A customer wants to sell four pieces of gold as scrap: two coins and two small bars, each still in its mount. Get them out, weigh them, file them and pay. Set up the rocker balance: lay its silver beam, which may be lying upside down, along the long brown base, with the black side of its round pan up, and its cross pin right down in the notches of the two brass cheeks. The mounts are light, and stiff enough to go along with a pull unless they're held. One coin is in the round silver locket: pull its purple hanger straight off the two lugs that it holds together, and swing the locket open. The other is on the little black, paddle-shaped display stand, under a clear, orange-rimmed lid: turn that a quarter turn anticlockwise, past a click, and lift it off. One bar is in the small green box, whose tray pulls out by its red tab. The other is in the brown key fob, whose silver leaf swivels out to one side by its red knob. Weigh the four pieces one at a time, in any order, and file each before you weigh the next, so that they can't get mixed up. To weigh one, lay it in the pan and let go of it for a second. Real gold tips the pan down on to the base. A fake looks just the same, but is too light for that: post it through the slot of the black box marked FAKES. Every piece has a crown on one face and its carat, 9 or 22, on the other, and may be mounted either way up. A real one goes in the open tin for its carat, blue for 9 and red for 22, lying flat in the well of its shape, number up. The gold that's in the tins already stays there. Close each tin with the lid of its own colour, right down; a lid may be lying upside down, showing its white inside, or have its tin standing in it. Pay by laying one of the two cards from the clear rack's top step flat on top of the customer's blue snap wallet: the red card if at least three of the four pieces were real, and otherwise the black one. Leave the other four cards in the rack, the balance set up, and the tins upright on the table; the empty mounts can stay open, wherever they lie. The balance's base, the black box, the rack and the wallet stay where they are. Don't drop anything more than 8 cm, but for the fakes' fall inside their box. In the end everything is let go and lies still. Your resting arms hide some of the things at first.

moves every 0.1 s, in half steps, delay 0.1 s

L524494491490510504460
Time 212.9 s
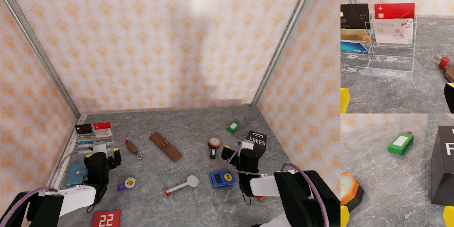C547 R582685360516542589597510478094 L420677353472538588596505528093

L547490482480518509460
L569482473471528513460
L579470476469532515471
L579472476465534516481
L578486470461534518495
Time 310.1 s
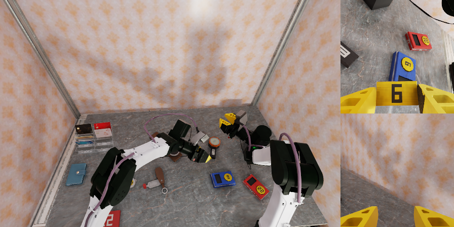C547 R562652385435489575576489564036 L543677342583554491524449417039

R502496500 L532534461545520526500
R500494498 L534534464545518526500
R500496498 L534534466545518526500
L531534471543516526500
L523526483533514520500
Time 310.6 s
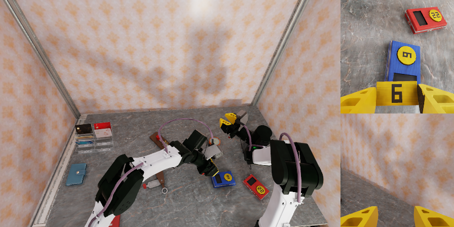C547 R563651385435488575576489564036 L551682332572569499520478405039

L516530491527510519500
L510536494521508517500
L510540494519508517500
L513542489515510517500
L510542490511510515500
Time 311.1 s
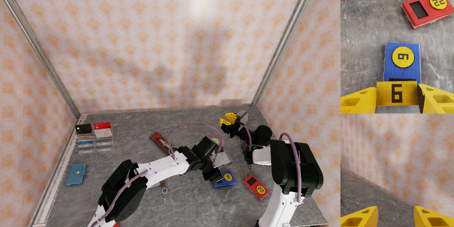C547 R563651385435488575576488564036 L554683329566575508517496402039

L508546494506506510500
L502558498500504510500
L502562498498504508500
L502566496496504508500
L502566496494504508500
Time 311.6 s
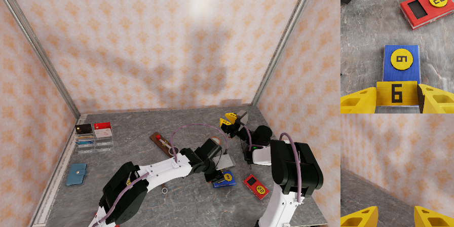C547 R563651385435488575576488564036 L555683329565575512516501401039

L502566494494504508500
L502566494494506506500
L502566494494506506500
L504566494494506506500
L502564494494504506500
L502558494494504506500
L502538494494504504500
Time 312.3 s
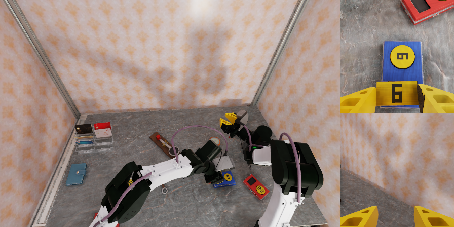C547 R563651385435488575576488564036 L555689329562577510515501401039

L502516494
L504500496
L504494496
L504494496
L502496498
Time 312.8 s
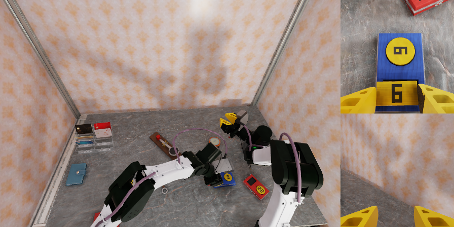C547 R563651385435488575576488564036 L555691328562578508514499401039

L500496500
hold
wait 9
L500502500502500498500
L500508496504502494500
L500508496504502494500
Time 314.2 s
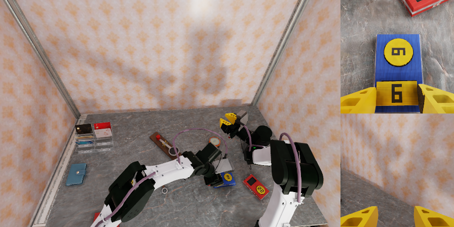C547 R563651385435488575576489564036 L555691328563577508514499401039

L498512496
L500504498
L502500498504502496500
L500502496
L498502496
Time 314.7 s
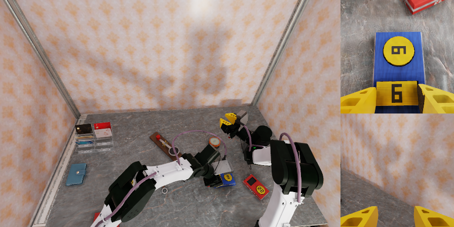C547 R563651385435488575576489564036 L555693328564576509513500401039

L498502496
L498502496
L498502496
L498500496
L500498498
L500494498
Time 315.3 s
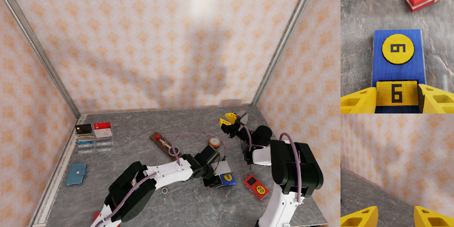C547 R563651385435488575576489564036 L555694328564576509513501401039

L500494498
L500494498
L498494498
L498496496
L498496496
L498496494
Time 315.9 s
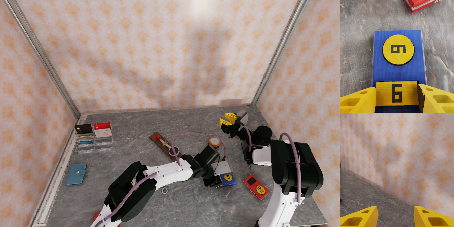C547 R563651385435488575576489564036 L555694328564576509513501401039

L498496494
L498496496
L500494498
L500490500
L500494500
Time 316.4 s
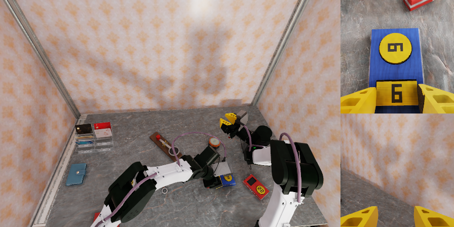C547 R563651385435488575576489564036 L555695327564576508512501401039

L500498500
L500502500
L500504500
L500504500
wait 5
L500502500500500500514
L500502500500500500510
L500502500500500500506
hold
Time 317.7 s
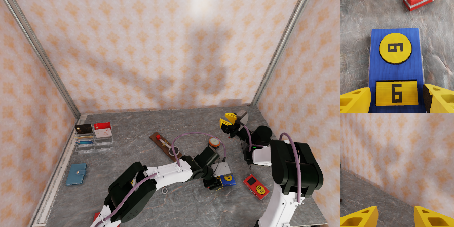C547 R563651385435488575576489564036 L555695327564576508512501401050

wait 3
L500488502
L500474502
L500462502
L500452502
L502452502
L504456504
L506464504
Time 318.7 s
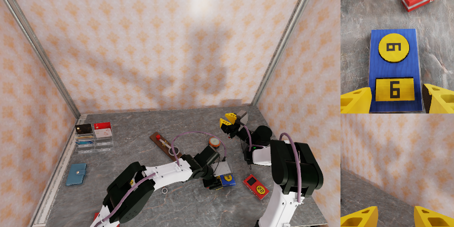C547 R563651385435488575576489564036 L554692327564576508512500401050

L506472504
L506474506
L506472506
L506476504
L502486502
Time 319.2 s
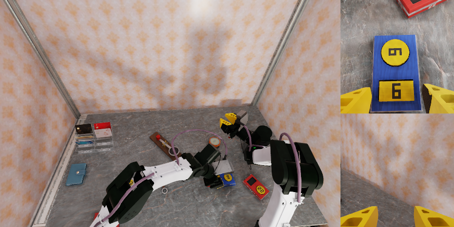C547 R563651385435488575576489564036 L555690327565576509512501401050

L498496500
hold
hold
hold
hold
L476480501498496504511
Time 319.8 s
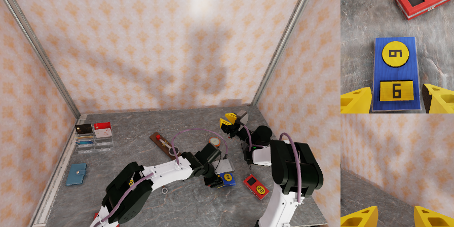C547 R563651385435488575576489564036 L555689327564576508512501401050

L450464502496494510511
L426454500493490516506
L410460502493490522500
L396484505491486530500
L384512504486486535500
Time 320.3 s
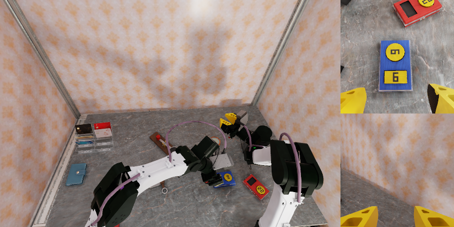C547 R563651385435488575576489564036 L548673326563577509515500401060

L378526500486486539500
L374528498486486539500
L402530499488490533500
L402528499490490534500
L396532499488490533500
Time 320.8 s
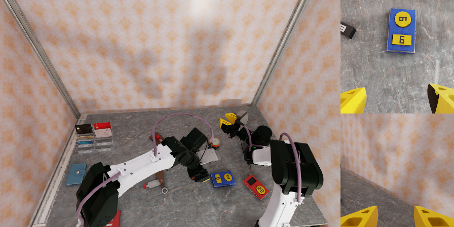C547 R563651385435488575576489564036 L532670326551586509522497402060

L382528498488488537500
L402528499490490532500
L400530497490492532500
L394538493488492533500
L378544494486490537500
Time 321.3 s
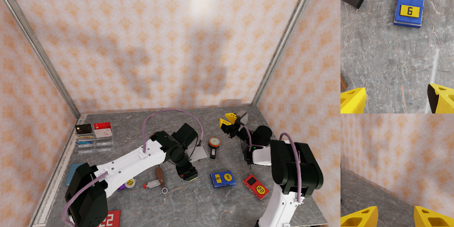C547 R563651385435488575576489564036 L518668326541591507527495404060

L398540497488492533500
L398538495488492533500
L396540491488492533500
L380542488486490537500
L398540489486492531500
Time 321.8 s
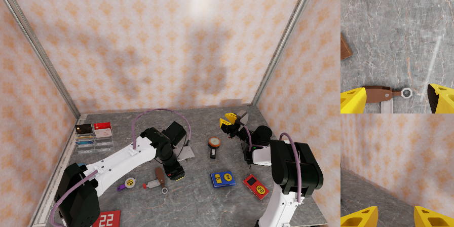C547 R563651385435488575576489564036 L502669327529596506534496406060

L398542489486492533500
L395546487486494533500
L381552484484492537500
L398544487486494533500
L401546485486494533500
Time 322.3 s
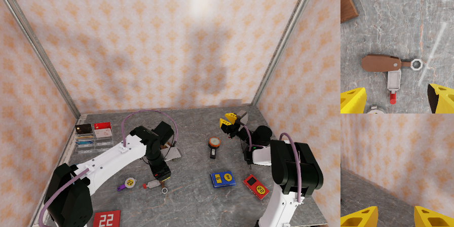C547 R563651385435488575576489564036 L489672328518598504540496408060

L399552483484494533500
L383560480482492535500
L401552483484494531500
L405554481484496531500
L407556480485496529500
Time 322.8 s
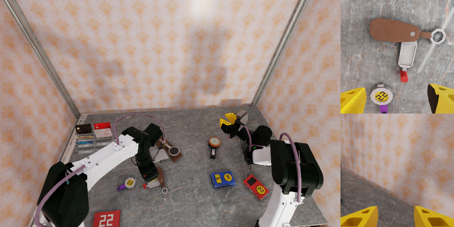C547 R563651385435488575576489564036 L474678328506600500546498411060

L401560479484494531500
L421548482487496525500
L435544487489498523500
L441544487491500520500
L439548487489500521500
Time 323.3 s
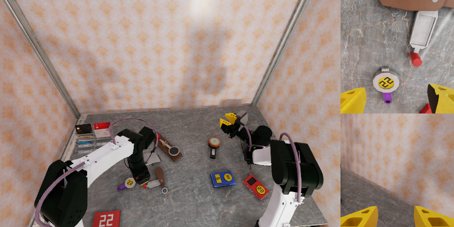C547 R563651385435488575576489564036 L464683327497600496549498413060

L439548487489498519500
L452538490491500518500
L457540486489500518500
L459540484489500516500
L455544484489500518500
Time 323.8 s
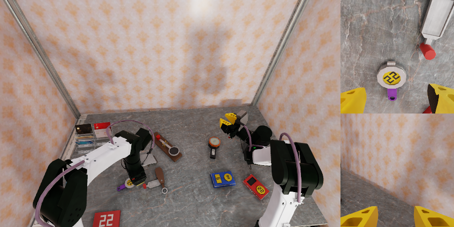C547 R563651385435488575576489564036 L460685328494600496550500414060

L453544484487500517500
L455544484487500517500
L457542484487500517500
L461542480487500515500
L463540480487500515500
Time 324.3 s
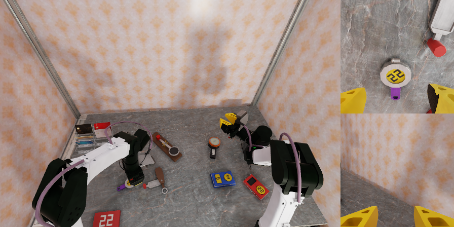C547 R563651385435488575576489564036 L457687328492600496551501414060

L467538480487500515500
L467536480487500513500
L469536480487500513500
L469536480485500513500
L473530483487500513500
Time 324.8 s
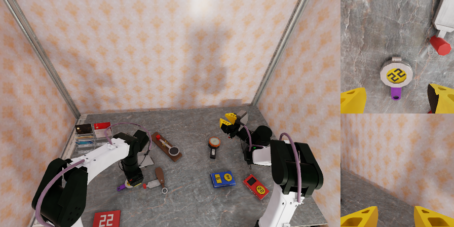C547 R563651385435488575576489564036 L456689327490599495551501414060

L483522487490502510500
L489514487492502506500
L494506492
L496502494
L498502494
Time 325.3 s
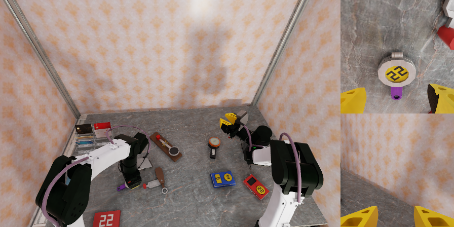C547 R563651385435488575576489564036 L453692326486599492551500414060

L498500494
L498500494
L498500496
L498500496
L500500496
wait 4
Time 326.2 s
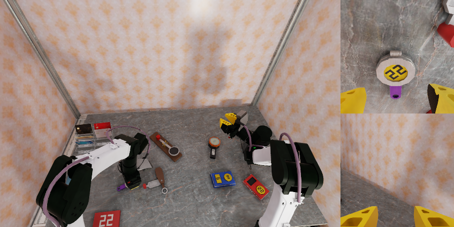C547 R563651385435488575576489564036 L453692325486598490551499414060

hold
L498512500502504500500
L496524500502506500500
L496524502504506500500
L501524512508506498500
L503522520510504498500
L503522522510504498500
L501522520510504498500
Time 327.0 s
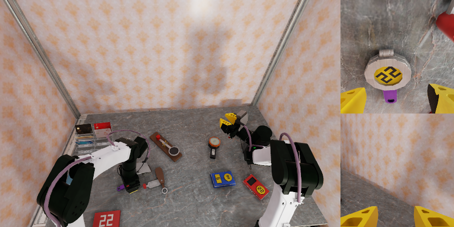C547 R563651385435488575576489564036 L452696323484598488548497412060

L501522520510502498500
L501518520510502498500
L501518520510500498500
L499518520510500498500
L501518518510500498500
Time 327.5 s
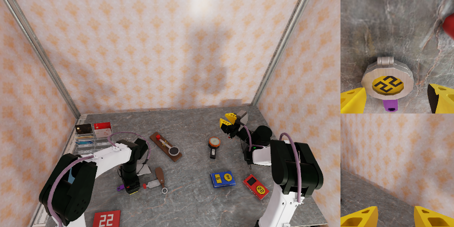C547 R563651385435488575576489564036 L452698323484598488548497412060

L501516518510500498500
L501516518510500498500
L501516518510500498500
L501516518510500498500
L501516518510500498500
L501516518510500498500
L501516520510500498500
L501516518510500498500
L501516518510500498500
L501516520510500498500
L501516520510500498500
L501516518510500498500
L501516518510500498500
L501516518510500498500
L501516518510500498500
L501516518510500498500
L501516518510500498500
L503504520510500498500
L505492520510500498500
L507478522510500498500
L509466522510500498500
L511458523510500498500
L511452523510500498500
L509458520510500498500
L507466516510500498500
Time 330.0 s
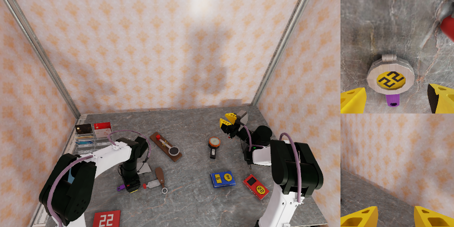C547 R563651385435488575576489564036 L452696324484598488548497412060

L507470516510500498500
L507472516510500496500
L509472518512500497500
L509472520512500497500
L509474518512500497500
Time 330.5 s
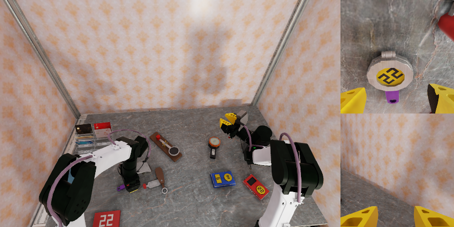C547 R563651385435488575576489564036 L452695324484598488548497412060

L505478514510500498500
L502488506
hold
hold
hold
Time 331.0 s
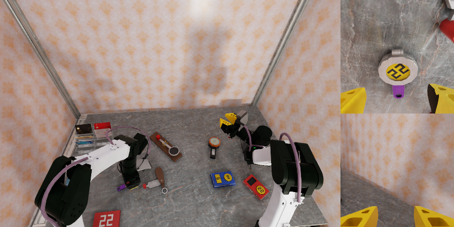C547 R563651385435488575576489564036 L452692326485599492547501412060

hold
L502514498
L500526498
L500526496
L500534496
L498540496
L498542496
L498544496
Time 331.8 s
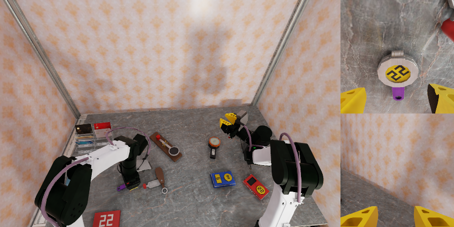C547 R563651385435488575576489564036 L452693326485599493548501412060

L498544496
L496544496
L496544496
L496544496
L496542496
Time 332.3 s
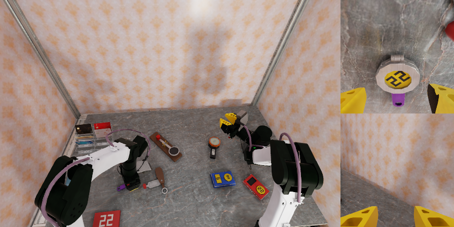C547 R563651385435488575576489564036 L452696326485599494548502412060

L496540496
L496538494
L494536494494502502500
L494536492494502502500
L494536492494502502500
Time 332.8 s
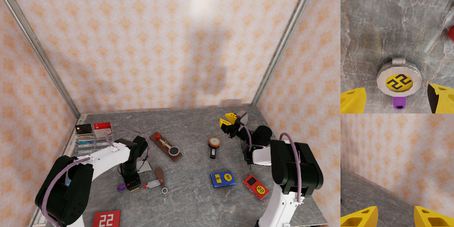C547 R563651385435488575576489564036 L452697326485599495548502412060

L494530494
L498516498
L502504504
hold
hold
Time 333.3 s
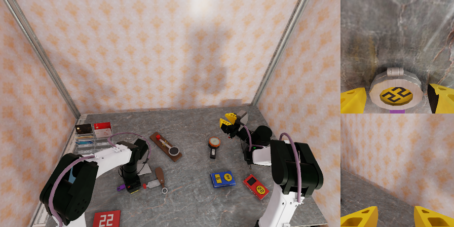C547 R563651385435488575576489564036 L452701325485599493547501412060

hold
hold
L500500498498498500478
L500500498498498500478
L500500498498498500488
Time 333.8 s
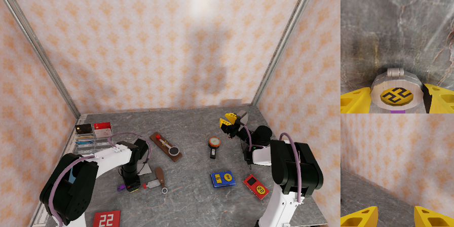C547 R563651385435488575576489564036 L452701325485599493547501411047

L500500498498498500491
L500500498500498500491
L500500498498498500491
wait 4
R501498470500496490494
R503498440501492482494
R503496438503492482500
R501482428509488476500
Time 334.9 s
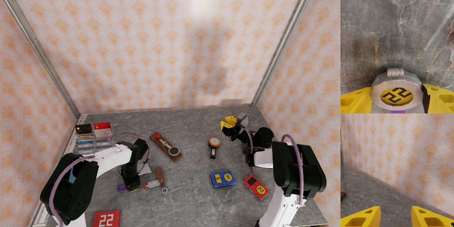C547 R564653379433493574574487566030 L452701325485599492547501412047

R498484420509486472500
R497494406506484468500
R495496400508482466500
R491504399506480464500
R488514415501482470500
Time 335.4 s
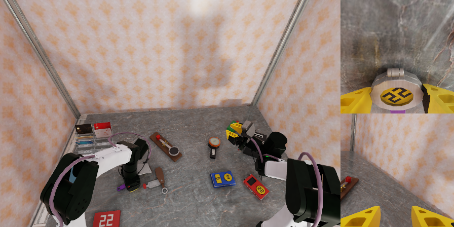C547 R564649363427501569565469569030 L452701325484598492547501412047

R486520419499480470500
R486526417497480470500
R486530413495480470500
R484530413495480472500
R480530415493480472500
